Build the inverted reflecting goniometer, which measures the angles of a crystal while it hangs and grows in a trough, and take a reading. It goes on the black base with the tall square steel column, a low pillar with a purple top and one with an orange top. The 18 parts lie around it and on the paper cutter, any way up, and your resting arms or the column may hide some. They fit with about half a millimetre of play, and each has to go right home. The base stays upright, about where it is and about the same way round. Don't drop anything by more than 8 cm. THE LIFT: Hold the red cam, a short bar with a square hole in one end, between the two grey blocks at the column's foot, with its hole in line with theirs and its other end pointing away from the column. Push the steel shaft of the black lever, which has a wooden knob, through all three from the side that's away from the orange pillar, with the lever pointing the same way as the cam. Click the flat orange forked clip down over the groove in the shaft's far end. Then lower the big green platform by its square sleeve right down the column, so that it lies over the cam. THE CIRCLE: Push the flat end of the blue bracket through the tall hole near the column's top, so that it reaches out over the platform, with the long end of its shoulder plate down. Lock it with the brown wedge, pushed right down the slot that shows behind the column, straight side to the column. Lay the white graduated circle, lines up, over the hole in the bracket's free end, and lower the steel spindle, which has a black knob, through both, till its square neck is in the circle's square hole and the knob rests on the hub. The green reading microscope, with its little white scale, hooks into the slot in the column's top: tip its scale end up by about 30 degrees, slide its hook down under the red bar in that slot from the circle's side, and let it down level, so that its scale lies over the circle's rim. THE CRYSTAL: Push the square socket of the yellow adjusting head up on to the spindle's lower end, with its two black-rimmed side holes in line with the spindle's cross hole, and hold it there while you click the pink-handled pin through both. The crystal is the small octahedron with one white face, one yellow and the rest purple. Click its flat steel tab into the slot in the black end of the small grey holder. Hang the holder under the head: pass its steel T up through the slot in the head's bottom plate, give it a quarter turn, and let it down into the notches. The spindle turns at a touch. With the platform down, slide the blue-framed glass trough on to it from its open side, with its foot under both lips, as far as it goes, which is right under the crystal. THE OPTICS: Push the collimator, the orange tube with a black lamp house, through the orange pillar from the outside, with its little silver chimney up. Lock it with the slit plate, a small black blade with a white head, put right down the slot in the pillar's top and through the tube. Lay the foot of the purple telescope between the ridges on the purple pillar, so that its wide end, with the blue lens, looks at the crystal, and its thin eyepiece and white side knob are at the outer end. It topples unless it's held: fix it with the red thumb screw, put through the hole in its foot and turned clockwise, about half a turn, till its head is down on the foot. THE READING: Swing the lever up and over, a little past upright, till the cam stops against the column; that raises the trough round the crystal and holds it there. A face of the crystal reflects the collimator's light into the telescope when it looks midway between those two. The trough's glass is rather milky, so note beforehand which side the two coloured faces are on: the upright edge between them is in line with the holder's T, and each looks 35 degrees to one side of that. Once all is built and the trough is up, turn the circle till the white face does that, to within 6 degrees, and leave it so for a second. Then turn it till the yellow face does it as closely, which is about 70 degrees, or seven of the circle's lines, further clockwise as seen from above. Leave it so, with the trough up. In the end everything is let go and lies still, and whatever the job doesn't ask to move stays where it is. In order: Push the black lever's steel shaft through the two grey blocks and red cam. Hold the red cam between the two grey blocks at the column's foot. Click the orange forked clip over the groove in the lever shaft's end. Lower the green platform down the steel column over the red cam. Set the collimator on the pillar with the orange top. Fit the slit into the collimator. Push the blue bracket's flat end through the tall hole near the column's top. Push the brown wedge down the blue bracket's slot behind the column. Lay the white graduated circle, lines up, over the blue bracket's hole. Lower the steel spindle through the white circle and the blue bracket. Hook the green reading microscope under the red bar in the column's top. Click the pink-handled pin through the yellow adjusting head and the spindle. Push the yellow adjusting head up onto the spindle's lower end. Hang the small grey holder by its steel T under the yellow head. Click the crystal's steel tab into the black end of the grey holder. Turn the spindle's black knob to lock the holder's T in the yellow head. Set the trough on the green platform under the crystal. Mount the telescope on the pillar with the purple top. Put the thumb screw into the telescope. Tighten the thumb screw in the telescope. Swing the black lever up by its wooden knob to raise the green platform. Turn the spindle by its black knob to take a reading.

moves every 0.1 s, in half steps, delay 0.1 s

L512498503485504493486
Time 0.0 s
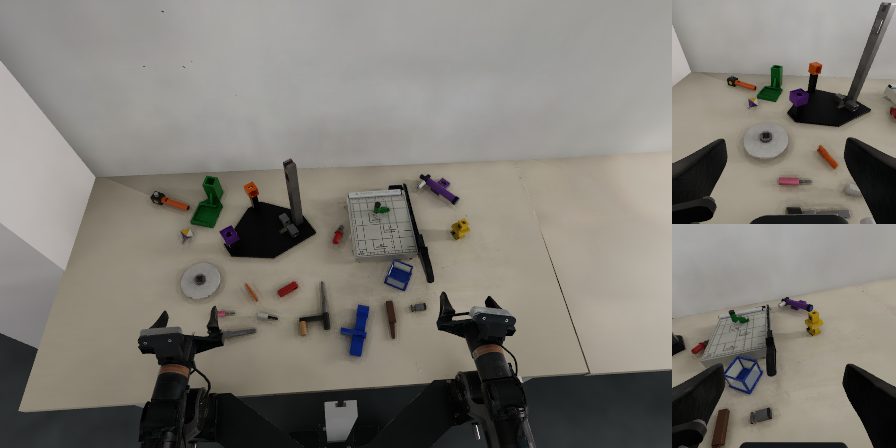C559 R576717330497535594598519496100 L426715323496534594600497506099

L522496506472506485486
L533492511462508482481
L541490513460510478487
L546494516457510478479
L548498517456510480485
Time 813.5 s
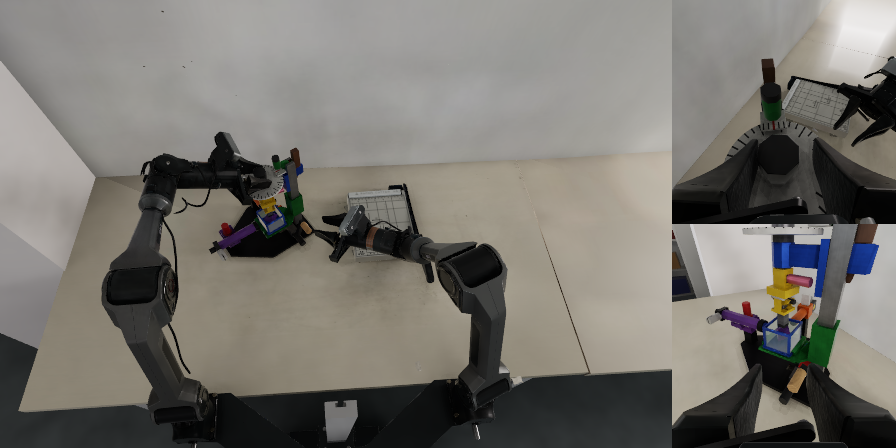C559 R494723382413527541544503590036 L463690396575554537546498411044

L487488513504492498500
L491490511503494499500
L495492509
L496494507
L494496506502496501500
L494496506
L494496506
L493494508
L493494508
L493494508
L493494508
L493494508
L493494508
L493494508
L494494506
L495496504
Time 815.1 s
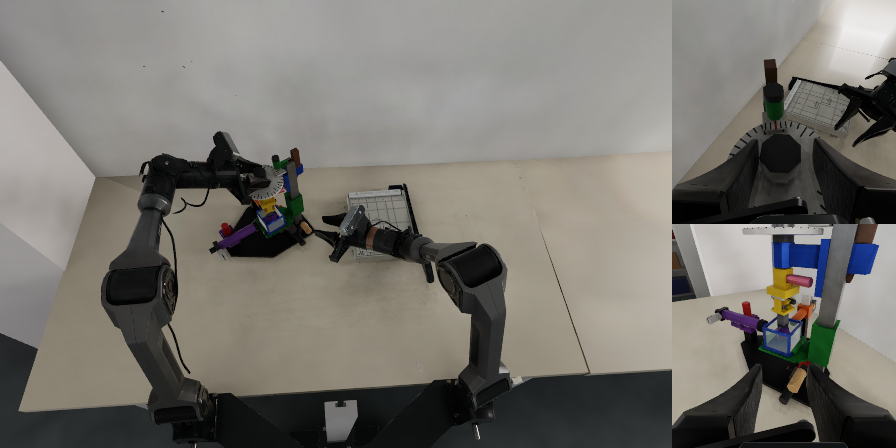C559 R494723382413527541544503590036 L463690396575554538546498411044

L497496505
L497496505
L498496503
L495496504
L495496504
L495496504
L496496502
L498496503
L498496503
L498496503503498499495
L498496503503498499495
L499496502502498501492
L499496502500500500492
L497496501501500498492
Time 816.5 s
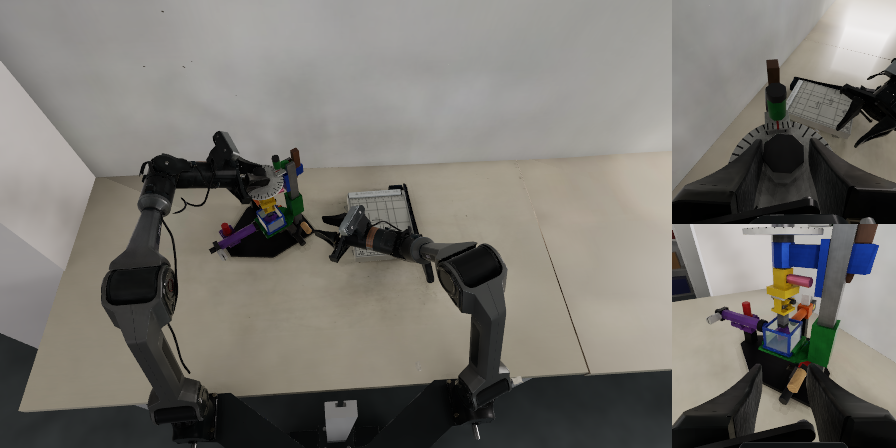C559 R494723382413527541544503590036 L462690397575554539547499412034

L498496499501500498492
L500498500500500500492
L503498499500500500492
L501498498501500498495
L500498500501500498495
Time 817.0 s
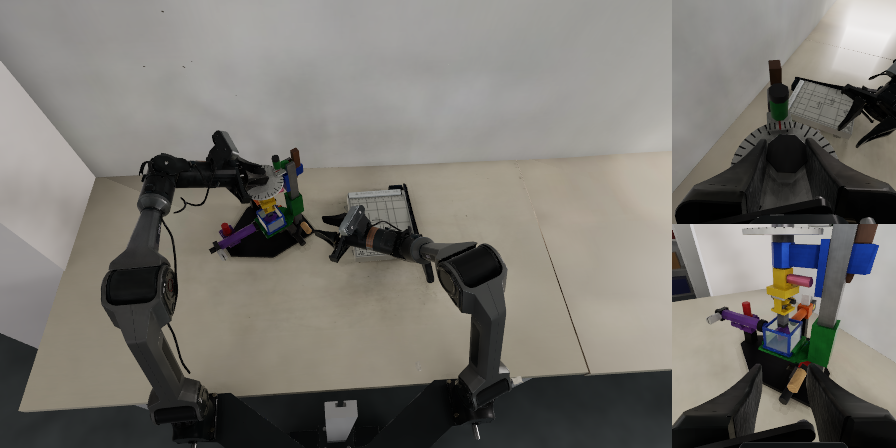C559 R494723382413527541544503590036 L462690397574554539547499412030

L497500501500484500506
L499500502498468499500
L497502501498456499500
L497502501498452499500
L496502500498452499500
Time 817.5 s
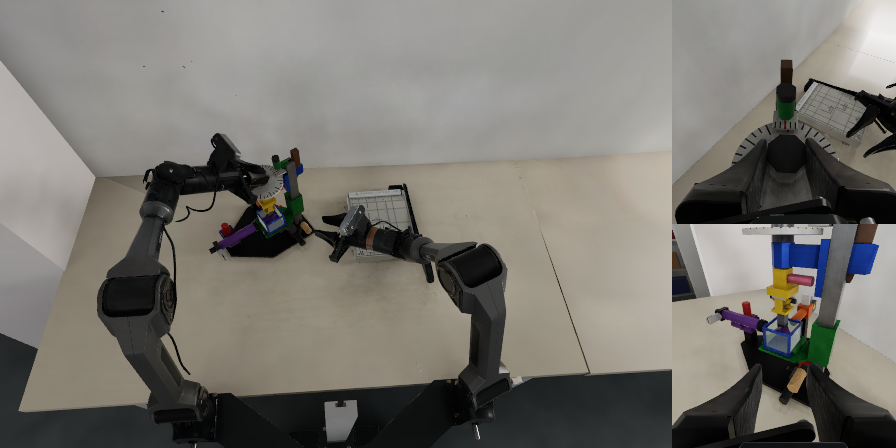C559 R494723382413527541544503590036 L462690398565554553564499423030

L496502500498452499500
L496502500498452499500
L496502500498450499500
L494500499498454499500
L494500499501458498500
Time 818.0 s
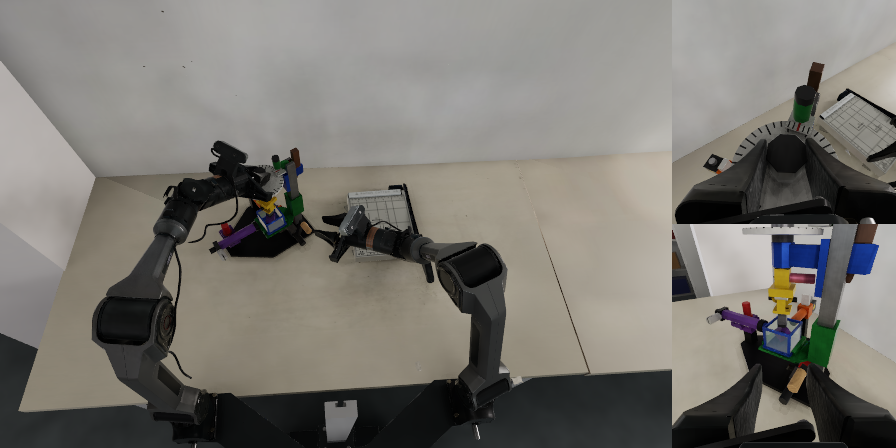C559 R494723382413527541544503590036 L462690399543555572586498449030

L497502498501464498500
L497500498501470498500
L498500496500474500500
L498502496500478500500
L500502496500480500500
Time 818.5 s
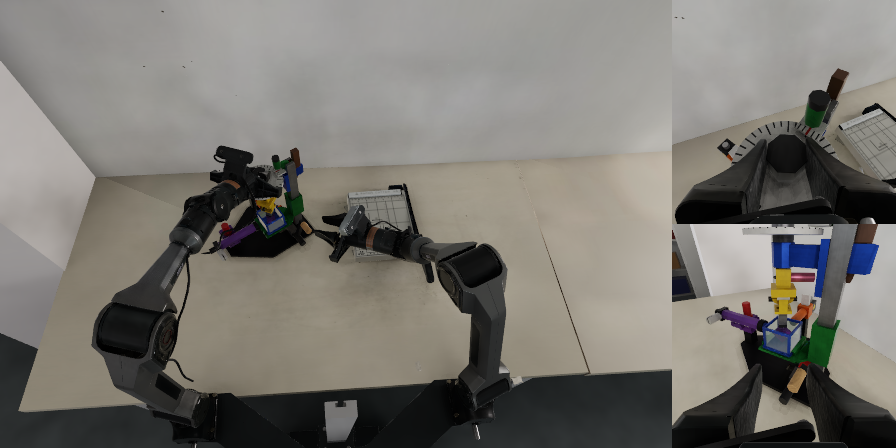C559 R494723382413527541544503590036 L461690399527555579595498469030

L499502495500482500500
L499502495500480500500
L499502495499480502500
L499504495499474502500
L498504496499470502500
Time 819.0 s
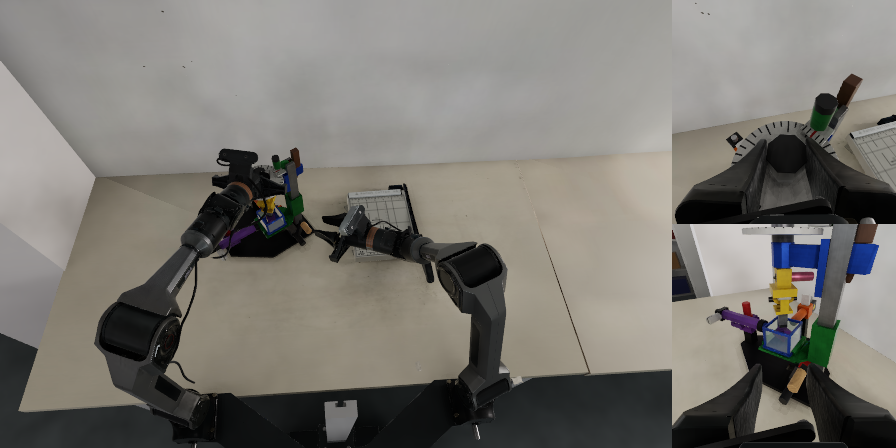C559 R494723382413527541544503590036 L461690399515555583599498483030

L496504495498462499500
L495504497497456501500
L493504496497452501500
L494504494497452501500
L494504494500452500500
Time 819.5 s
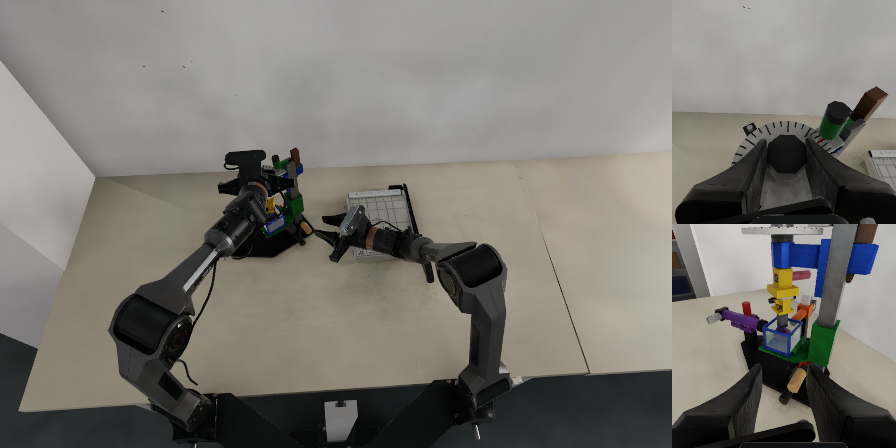C559 R494723382413527541544503590036 L461690399490555583599498513030

L494502494499454502500
L497502493499456502500
L499502495497460501500
L499502495499474502500
L500502496499488502500
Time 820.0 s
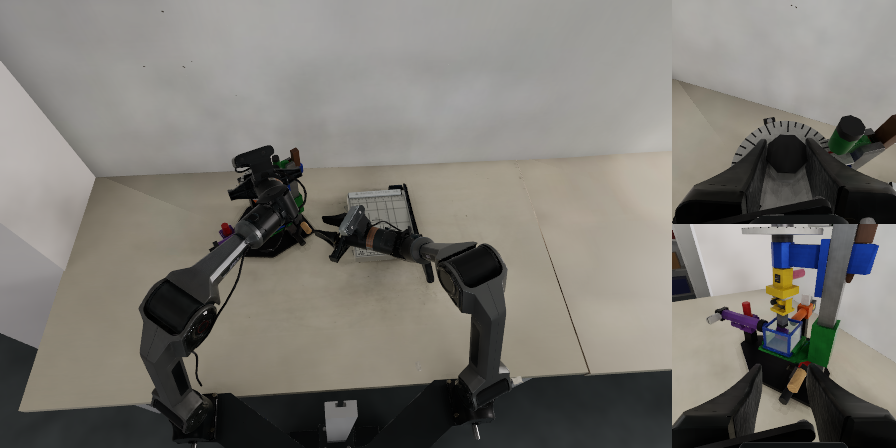C559 R494723382413527541544503590036 L460690399467555577591498541030

L500502496
L502502497
L502502497
L502502497
L502502497
L502502497
L502502497
L502502497
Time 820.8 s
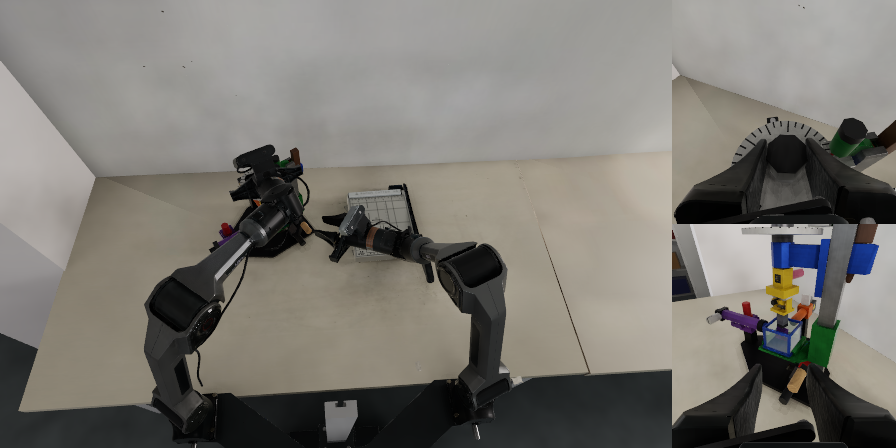C559 R494723382413527541544503590036 L460690399466555576591498542030

hold
hold
hold
hold
hold
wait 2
